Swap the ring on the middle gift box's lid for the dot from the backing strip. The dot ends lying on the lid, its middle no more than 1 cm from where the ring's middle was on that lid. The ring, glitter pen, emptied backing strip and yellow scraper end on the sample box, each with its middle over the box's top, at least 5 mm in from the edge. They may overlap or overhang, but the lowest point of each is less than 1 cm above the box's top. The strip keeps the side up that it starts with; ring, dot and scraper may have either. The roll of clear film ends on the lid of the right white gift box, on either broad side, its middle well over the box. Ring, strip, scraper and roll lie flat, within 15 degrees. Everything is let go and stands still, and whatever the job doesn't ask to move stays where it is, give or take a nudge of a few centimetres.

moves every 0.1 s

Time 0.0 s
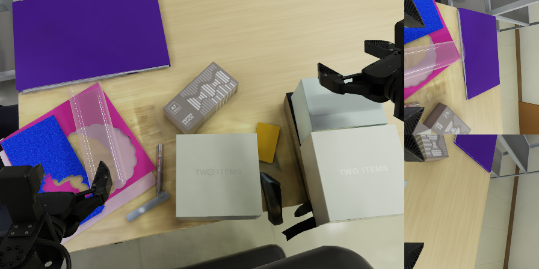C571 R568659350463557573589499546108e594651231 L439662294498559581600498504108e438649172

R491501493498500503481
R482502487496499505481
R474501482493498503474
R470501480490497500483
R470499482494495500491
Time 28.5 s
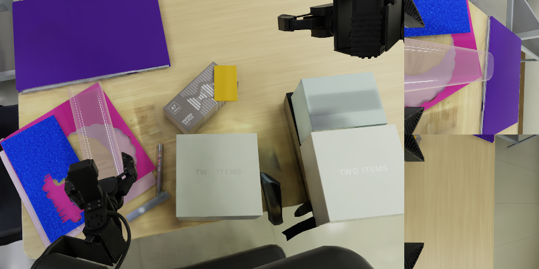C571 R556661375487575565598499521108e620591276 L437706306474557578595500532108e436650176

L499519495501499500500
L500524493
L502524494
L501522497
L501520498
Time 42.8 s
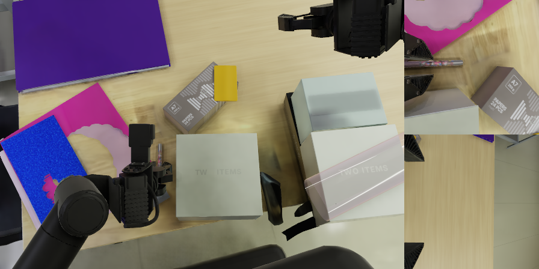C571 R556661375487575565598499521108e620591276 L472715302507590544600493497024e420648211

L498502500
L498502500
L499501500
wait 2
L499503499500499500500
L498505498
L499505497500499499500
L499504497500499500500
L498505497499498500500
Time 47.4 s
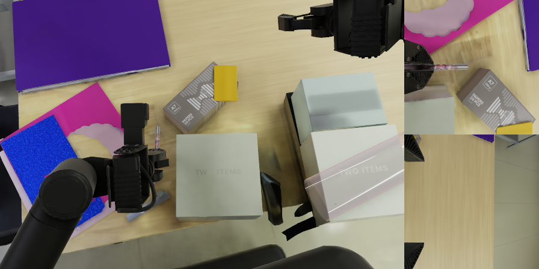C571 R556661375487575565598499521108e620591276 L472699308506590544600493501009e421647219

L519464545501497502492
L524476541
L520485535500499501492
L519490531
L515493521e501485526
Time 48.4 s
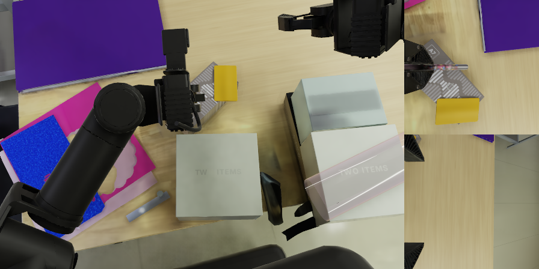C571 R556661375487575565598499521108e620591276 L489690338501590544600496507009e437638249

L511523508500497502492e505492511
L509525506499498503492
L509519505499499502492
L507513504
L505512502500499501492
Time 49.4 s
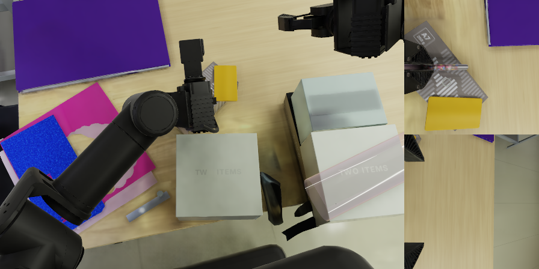C571 R556661375487575565598499521108e620591276 L493703341496590544599499511009e440635254

L503507499e501495505
L503507499e500494506
L499504501
L499503500499500501518
L499502500499500501518
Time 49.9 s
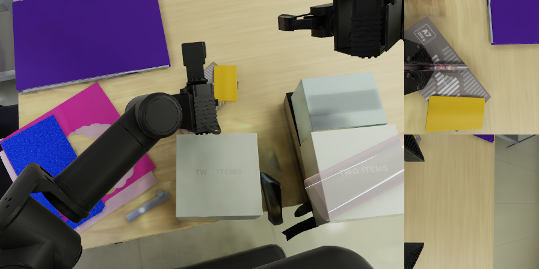C571 R556661375487575565598499521108e620591276 L494705341496590544599499511015e440634255

L500500500500500501516
L501500500500500500507
hold
hold
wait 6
L500492497499507501500
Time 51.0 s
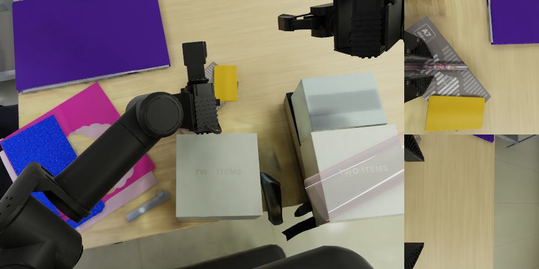C571 R556661375487575565598499521108e620591276 L495705340496590543600500509026e440633255

L501484494498514503500
L499478496498518503500
L500477495498519503500
L497478494498518504500
L498480493498519503500
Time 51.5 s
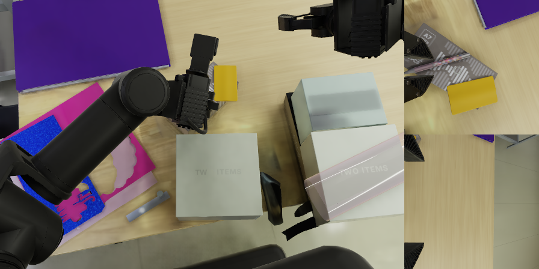C571 R556661375487575565598499521108e620591276 L496696336505592538597504477026e435625260

L496482491498519503500
L493484490499518504500
L489485481499518503500
L484486474498518503500e473482500
L487491481499511503500e479484500
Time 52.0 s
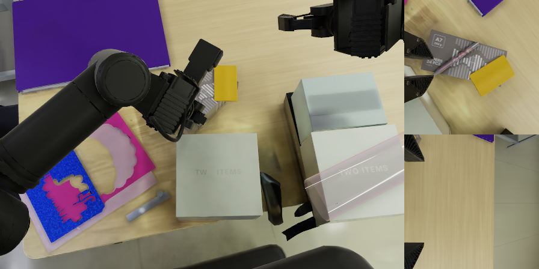C571 R556661375487575565598499521108e620591276 L492689327512594531585506448026e426617261

L486494481500510503500
L484498473499512502500
L479499471498512502500
L481499470498512502500
L480499469499513503500e474486489
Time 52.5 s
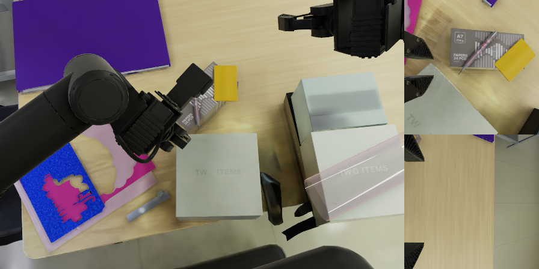C571 R556661375487575565598499521108e620591276 L484688313515596525573507432026e415614257

L480500468499513503500e473483489
L479503470499514503500
L481508469498515503500
L485508473499512502500
L489511478498514502500e486483496
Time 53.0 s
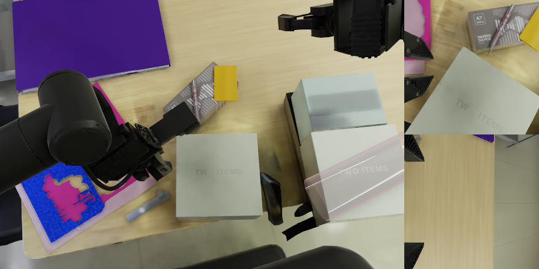C571 R556661375487575565598499521108e620591276 L476691298517597519554507416026e406609252

L491514481497517503500e490477501
L491515486498519504500
L493517486498519504500
L494519487498519504500
L495521488497519504500
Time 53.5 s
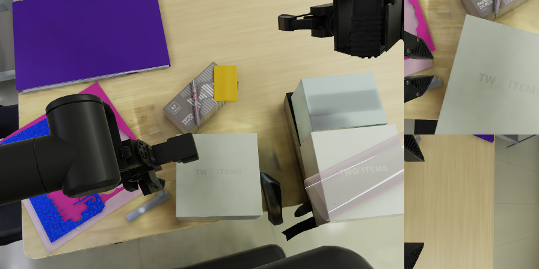C571 R556661375487575565598499521108e620591276 L473700291516598509523505403026e404600253

L497523488497519504500
L497524490497519504500
L496515494498511502500
L495513496499509502500
L497514497499511502500
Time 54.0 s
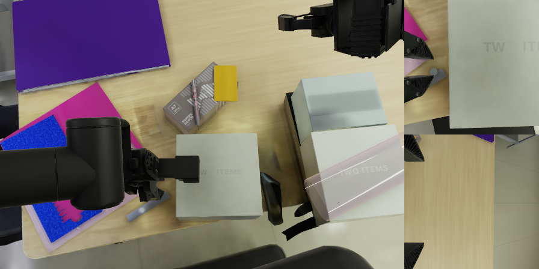C571 R556661375487575565598499521108e620591276 L473709288514599501498501400026e407597257

L498515494498511502500
L498509497499506502500
L498507498500505502500
L499507499500506501500
L498507498499505501500
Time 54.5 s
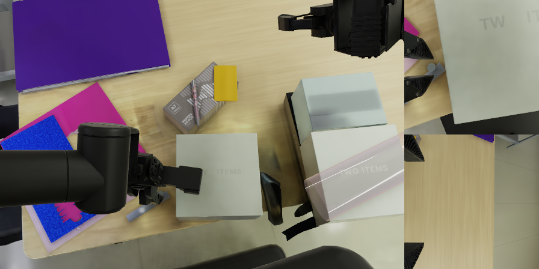C571 R556661375487575565598499521108e620591276 L473714286511599497485499401026e410596260

L498506498499504501500
L499506499500505501500
L499506499500505501500
L499505498499504501500
L500503499
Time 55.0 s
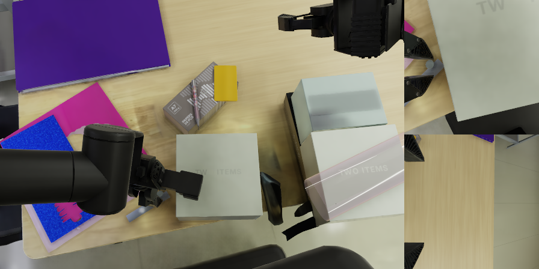C571 R556661375487575565598499521108e620591276 L472716285509599495478497402026e412596261

hold
hold
hold
L500502502501500502500
L500505503502501504500
L501505502502501504500
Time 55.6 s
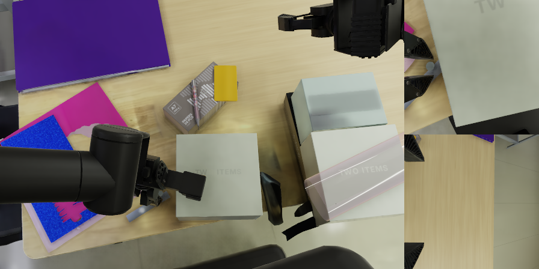C571 R556661375487575565598499521108e620591276 L472717286506600497477498403026e414597263

L501505501501500504500
L500505501501500505500
L501504501501500504500
L502504501
L501506501
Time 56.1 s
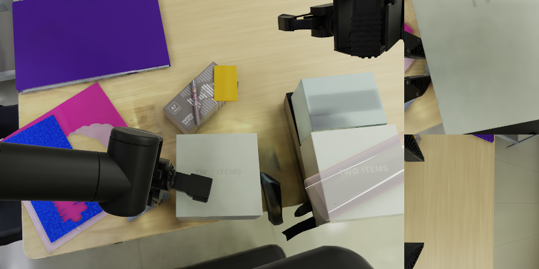C571 R556661375487575565598499521108e620591276 L472720286500600498477498403026e418599265

L501505501
L500504500
L500503500
L500504500
L501504500
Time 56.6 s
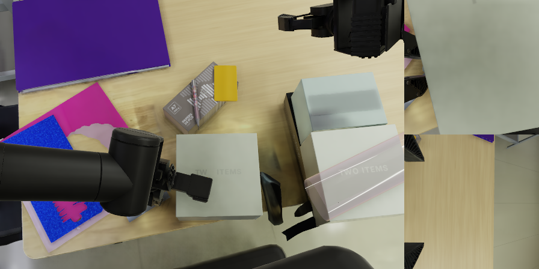C571 R556661375487575565598499521108e620591276 L472722286500600498477498403026e419600265

L500503500
L500503500
L500504500
L501504500
L500500500
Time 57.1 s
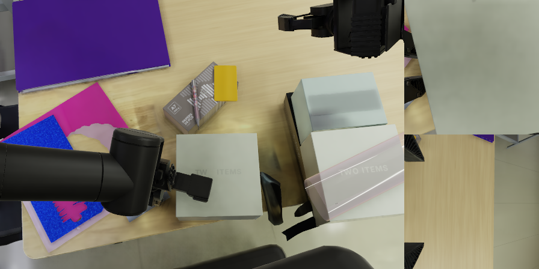C571 R556661375487575565598499521108e620591276 L472722286500600498478498403028e419601265

hold
L500499500
hold
L500501500
hold
L500501499500500500481
L500501500500500500481
L500501500500500500486
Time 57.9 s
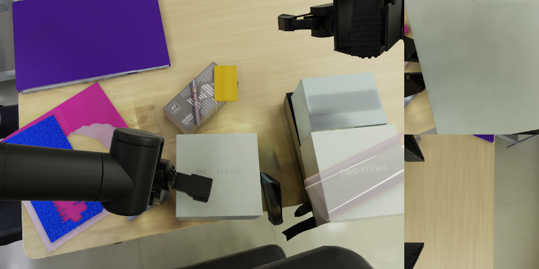C571 R556661375487575565598499521108e620591276 L472722286499600497477497403015e419600265

L500501501501500500493
L500501500500500500495
L500501500500500500495
L500501500500500500495
L499496500500500500504
L499491500
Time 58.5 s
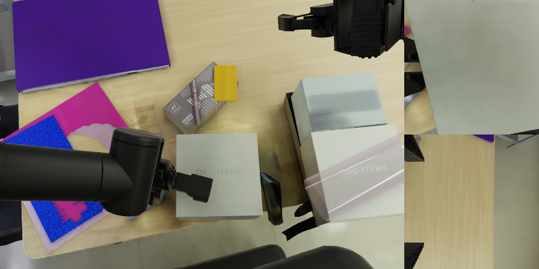C571 R556661375487575565598499521108e620591276 L472721286499600498477498403014e419600265

L500485500
L501481500
L501487501
L500495501
hold
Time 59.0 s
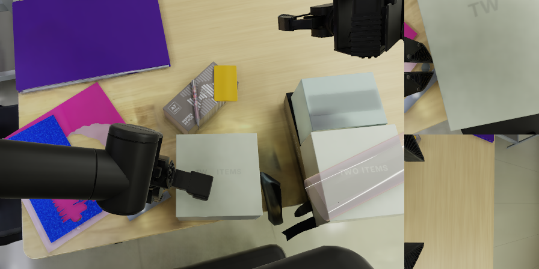C571 R556661375487575565598499521108e620591276 L472716286500600498477498403014e417596265

hold
L500487503
L501476506500499499500
L503459514501498498500
L504449516501497498500
L515446520502498498500
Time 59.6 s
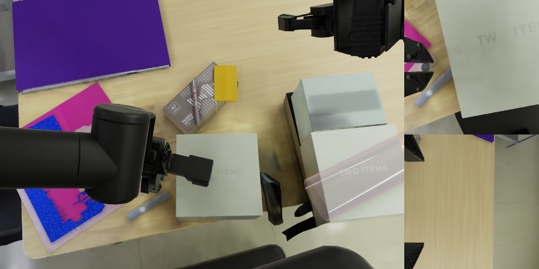C571 R556661375487575565598499521108e620591276 L473700290501600497480497402014e415588265

L525449517501498497500
L534467511501498497500e514496508
L537484507e520510510
L540494500500499498500
L526496500
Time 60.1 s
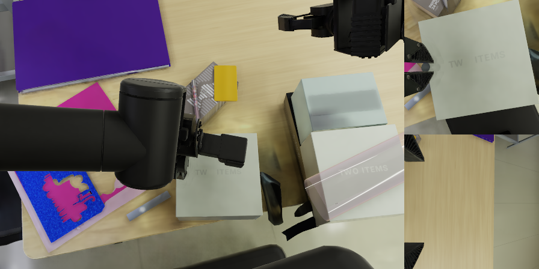C571 R556661375487575565598499521108e620591276 L489687294505600498483499401014e423586269

L524501500500499498500
L525505500
L528506498500499499500
L522505499
L517504499500499499500
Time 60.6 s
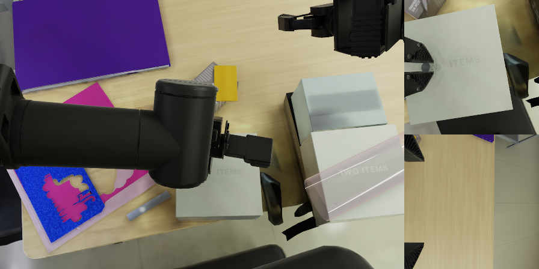C571 R556661375487575565598499521108e620591276 L499689294506600499485499401014e431591272

L512506499
L507508499
L505508499
L504507500
L504507500
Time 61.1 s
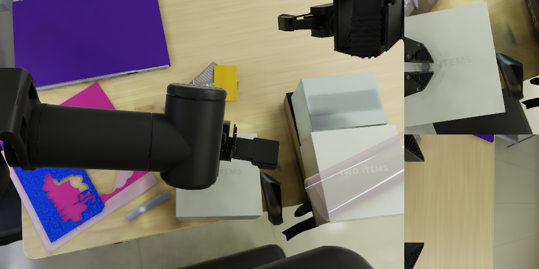C571 R556661375487575565598499521108e620591276 L503692293506600498485499401014e433594273

L503506499
L503506499500499499500
L503506500
L502504500e503498501
L502501501e503496502
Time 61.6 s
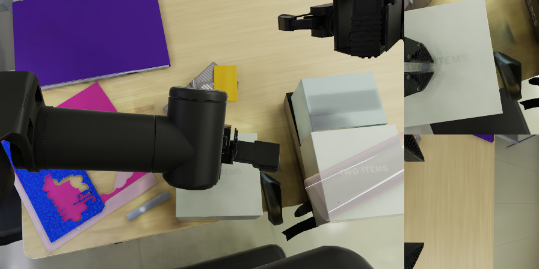C571 R556661375487575565598499521108e620591276 L504695293507600498486499401014e434596273

L500500502
hold
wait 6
L500500503
L499500505
L498499504
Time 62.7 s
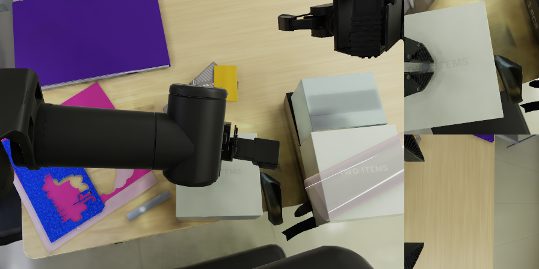C571 R556661375487575565598499521108e620591276 L504695294507600499486500401014e434595273

L498500501500500500514
L499500500500500500514
L499500499500500500512
L500500499500500500505
hold
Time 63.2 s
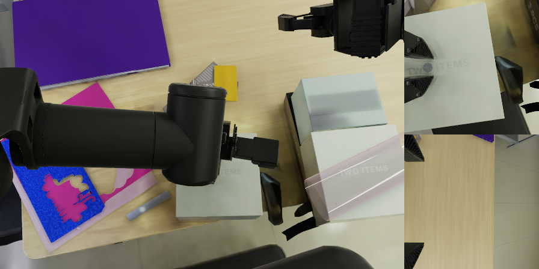C571 R556661375487575565598499521108e620591276 L503695295507600499486500401027e434594273

hold
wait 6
L495490501
L490481502
L478483499500495501500
L469491493500490501500
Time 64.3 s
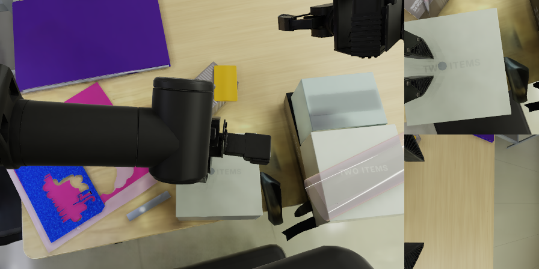C571 R556661375487575565598499521108e620591276 L497690294506600499491500400027e429592272

L476497492499492501500
L477501490499492501500
L472503489500490501500
L467506487499488501500e474506486
L470508486499488500500e477505486
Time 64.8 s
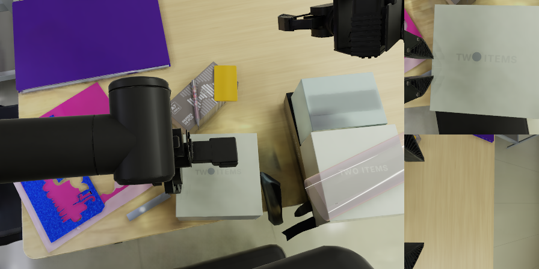C571 R556661375487575565598499521108e620591276 L482691288505600500509499400027e418597265

L468510489500488501500
L469512487499488501500
L475519486499487501500
L479525486499486501500e488517485
L484524487498488501500e491508490
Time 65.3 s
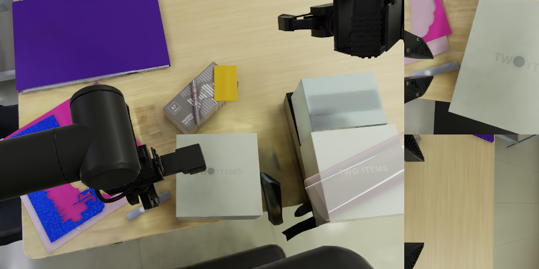C571 R556661375487575565598499521108e620591276 L469699282503600500531499405027e409605256

L486524493499489502500
L492525493499489501500
L495525491499490500500
L496520494499492500500e499500500
L497514495499495500500e500491505
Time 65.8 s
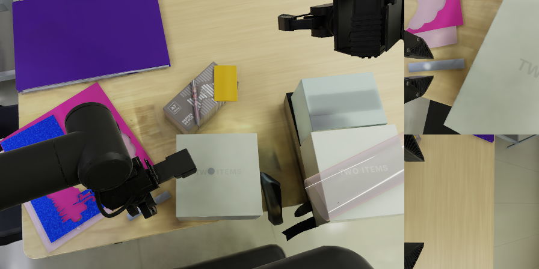C571 R556661375487575565598499521108e620591276 L466710278502600499546499411027e408609253

L494510500500497502500
L497509499500497501500
L499509499500497500500
L499508498500497500500e501496503
L498507498500497501500e502494504
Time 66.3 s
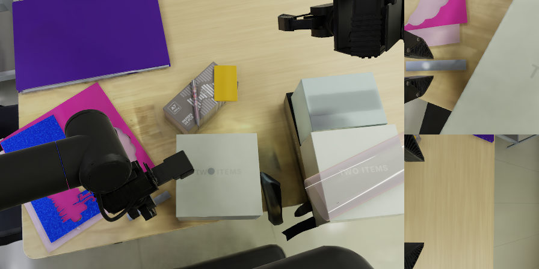C571 R556661375487575565598499521108e620591276 L465714278501600500551499414027e408608254

L496506500
L498506500500498501500
L499506500
L500504499
L501502500
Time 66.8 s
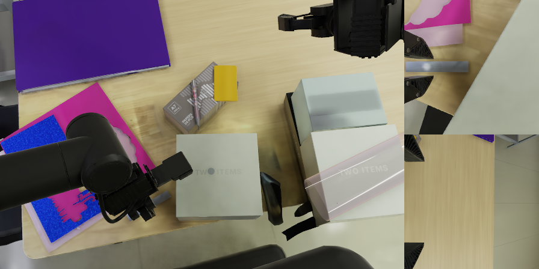C571 R556661375487575565598499521108e620591276 L464716277500600500552500415027e408608254

hold
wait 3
L501503500
L501505501499499499500
L501505501
L501505502
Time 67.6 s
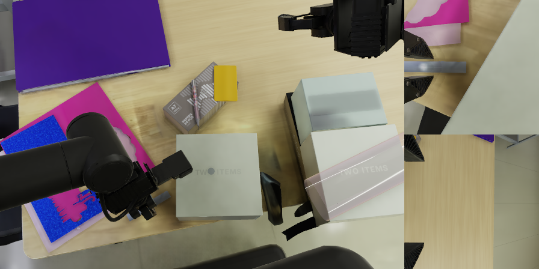C571 R556661375487575565598499521108e620591276 L465718278500600499553499415027e409609255

L502505501
L501505501
L500505501
L500506500
L500505500
